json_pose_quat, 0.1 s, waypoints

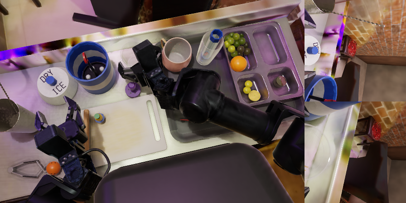R 476 7 81, 82 29 -50, 34 -94 0, 102. L 327 239 191, 90 33 -29, 34 -94 0, 69. Camera 152 15 821, 22 -4 -98, -20 -98 0
{"right": {"position": [0.476, 0.007, 0.081], "rotation": [0.083, -0.854, -0.148, -0.492], "gripper": 0.102}, "left": {"position": [0.327, 0.239, 0.191], "rotation": [0.105, -0.791, -0.138, -0.587], "gripper": 0.069}}

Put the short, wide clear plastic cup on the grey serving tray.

{"right": {"position": [0.488, 0.012, 0.072], "rotation": [0.086, -0.854, -0.150, -0.491]}, "left": {"position": [0.327, 0.238, 0.191], "rotation": [0.104, -0.788, -0.140, -0.590], "gripper": 0.070}}
